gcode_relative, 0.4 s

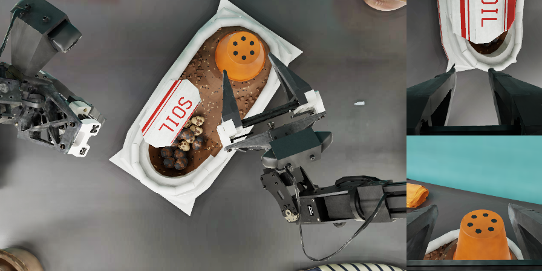R 105 -68 173, 94 34 -7, 34 -94 -3, 63. L 40 157 233, -2 -47 -88, -52 -75 41, 28. Camera 3 0 868, 1 0 -100, 1 -100 0

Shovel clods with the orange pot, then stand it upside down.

T1 G91 G1 X-16.0 Y-5.2 Z10.8 A0.0 B0.0 C0.0 S63.6
T2 G91 G1 X0.0 Y0.0 Z0.0 A0.0 B0.0 C0.0 S28.7
